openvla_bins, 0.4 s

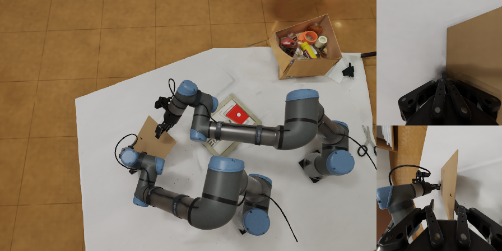R -136 44 1077, -46 66 59, 52 -34 78, 53. L -271 236 1233, -4 31 95, 69 -68 25, 0. Camera 1265, -1 -27 -96

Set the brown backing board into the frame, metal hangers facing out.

128 128 128 128 128 128 141 128 128 128 128 128 128 0
